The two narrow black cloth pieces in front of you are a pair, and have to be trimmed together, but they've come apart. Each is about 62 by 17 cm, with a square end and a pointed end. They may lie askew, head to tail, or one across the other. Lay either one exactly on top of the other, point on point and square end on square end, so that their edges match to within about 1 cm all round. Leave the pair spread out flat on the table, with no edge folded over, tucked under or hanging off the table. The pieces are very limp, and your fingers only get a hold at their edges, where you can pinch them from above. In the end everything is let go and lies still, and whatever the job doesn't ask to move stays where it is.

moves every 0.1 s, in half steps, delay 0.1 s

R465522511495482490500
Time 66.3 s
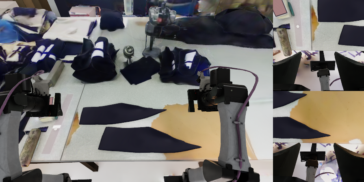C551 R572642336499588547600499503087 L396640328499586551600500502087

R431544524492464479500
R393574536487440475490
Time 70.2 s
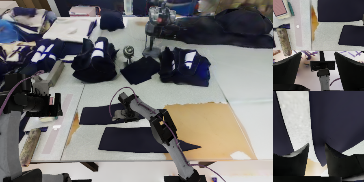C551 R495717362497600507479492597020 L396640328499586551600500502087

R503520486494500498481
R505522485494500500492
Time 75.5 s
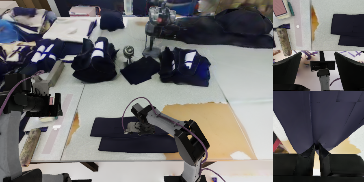C551 R521706327502600500490501600007 L396640328499586551600500503087

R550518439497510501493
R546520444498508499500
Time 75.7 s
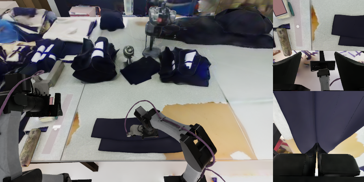C551 R525706322501600500492500600000 L396640328499586551600500503087

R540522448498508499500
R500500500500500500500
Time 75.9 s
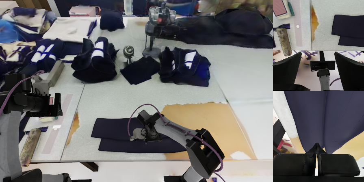C551 R529707318501600501494500600000 L396640328499586551600500503087

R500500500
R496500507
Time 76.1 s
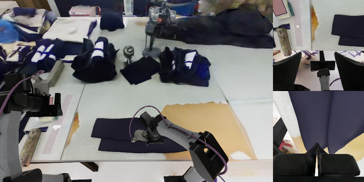C551 R528706319500600502494498600000 L396640328499586551600500503087

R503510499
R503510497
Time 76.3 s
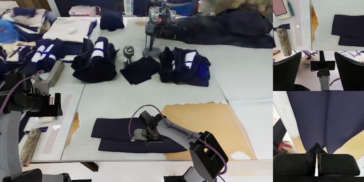C551 R528706319500600502494498600000 L396640328499586551600500503087

R503510497
R475510506497498497520
R453510516495496496520
R439512524494496498515
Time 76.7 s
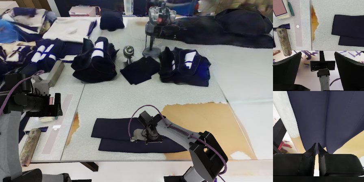C551 R525706319500600502492498600019 L396640328499586551600500503087

R446512524494498498500
R464512513
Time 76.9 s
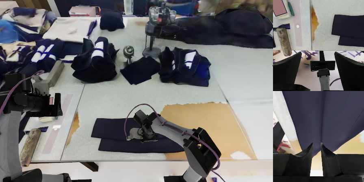C551 R521706322500600502491498600019 L396640328499586551600500503087

R467512510496500499521
R470512509494502498521
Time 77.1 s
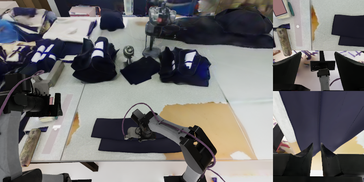C551 R519706322500600502490498599028 L396640328499586551600500503087

R469512511495502496511
R472514510495504496500
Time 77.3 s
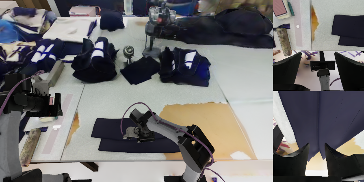C551 R516706323500600501490499599040 L396640328499586551600500503087

R474514508494504498500
R479514508494504498500
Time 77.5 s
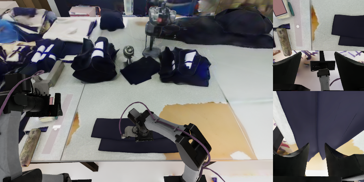C551 R515706324500600501490499600040 L396640328499586551600500503087

R479514508494502498500
R477514505
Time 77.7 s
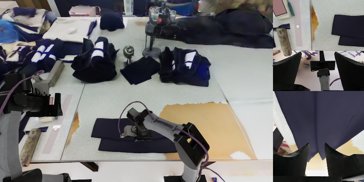C551 R514706325500600501491499600040 L396640328499586551600500503087

R482514504
R487514502
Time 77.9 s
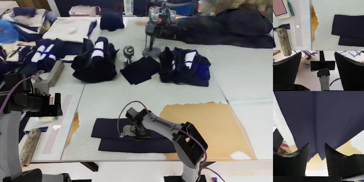C551 R512706325500600501491499600040 L396640328499586551600500503087

R491514501
R492514499
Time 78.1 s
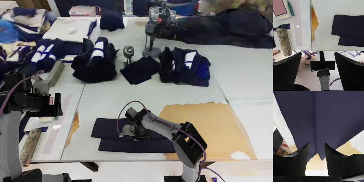C551 R512706325500600501491499600040 L396640328499586551600500503087

R492514499
R492514499
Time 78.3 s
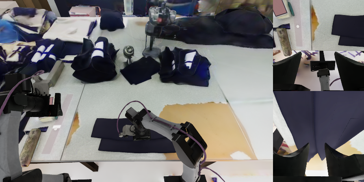C551 R512706325501600500491500600040 L396640328499586551600500503087

R496512501
R498506499
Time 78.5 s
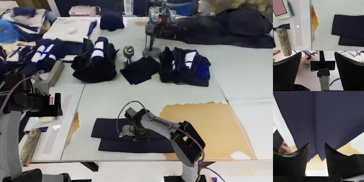C551 R512708325501600499491501600040 L396640328499586551600500503087

hold
hold
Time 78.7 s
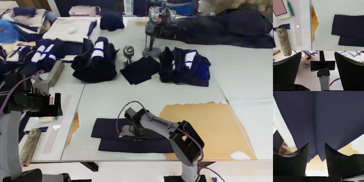C551 R511708325501600499491502600040 L396640328499586551600500503087

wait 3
R500524500501502498500
R499546497
